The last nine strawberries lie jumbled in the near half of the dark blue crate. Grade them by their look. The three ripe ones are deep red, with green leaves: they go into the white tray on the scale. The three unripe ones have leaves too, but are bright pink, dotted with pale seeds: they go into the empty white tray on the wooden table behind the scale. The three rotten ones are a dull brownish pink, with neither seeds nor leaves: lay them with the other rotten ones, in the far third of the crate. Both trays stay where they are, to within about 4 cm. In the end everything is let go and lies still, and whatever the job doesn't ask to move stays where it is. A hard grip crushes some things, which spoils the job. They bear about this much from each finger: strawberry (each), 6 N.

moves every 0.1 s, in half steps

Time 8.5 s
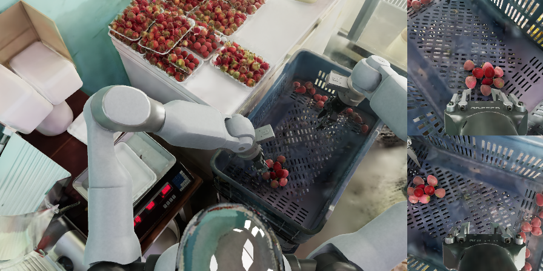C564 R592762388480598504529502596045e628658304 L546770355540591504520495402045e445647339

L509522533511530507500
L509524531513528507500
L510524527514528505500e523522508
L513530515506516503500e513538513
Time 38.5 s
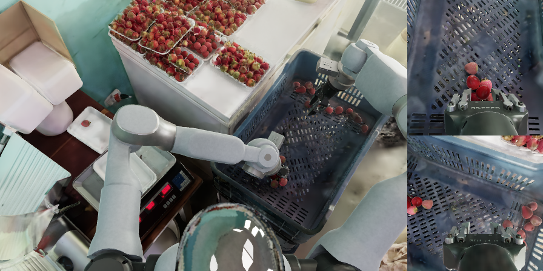C564 R587760401479598505528502596044e609646320 L559781353537591517581478445043e446682346

L500508500500500500495
L500504498500500500495
L500502498500500500495
L500502496500500500495
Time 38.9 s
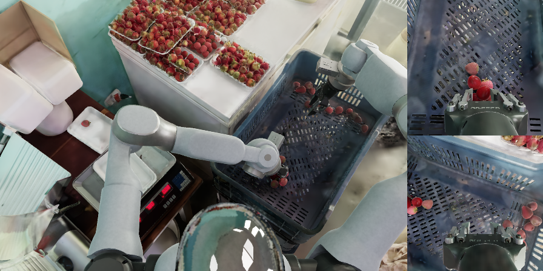C564 R587760401479598505528502596044e609646320 L559781353537591517581478445037e446683346

L500502496500500500495
L500502496500500500495
L500502496500500500495
L500500498500500500495
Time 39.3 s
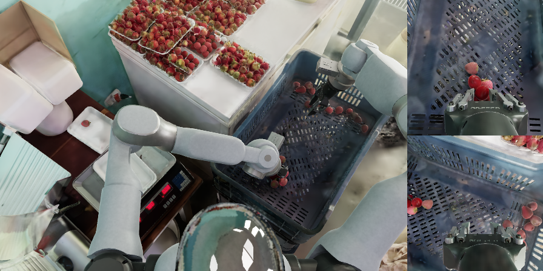C564 R587760401479598505528502596044e609646320 L559781353537591517581478445031e446683346

L500500500500500500495
hold
hold
hold
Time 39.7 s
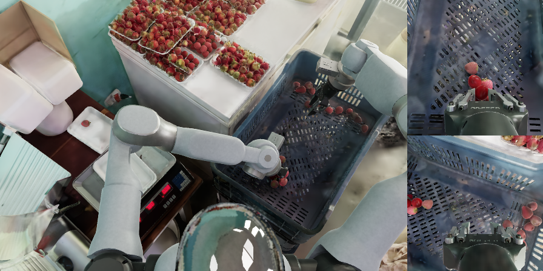C564 R587760401479598505528502596044e609646320 L559781353537591517581478445028e446683346

hold
L500500500500500500505
L500500500500500500505
L500500500500500500496
L500500500500500500494
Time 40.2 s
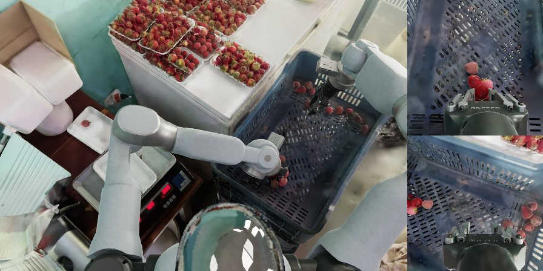C564 R587760401479598504528502596044e609646320 L559781353537591517581478445029e446683346

L500500500500500500495
hold
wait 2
L500482500
L498464500
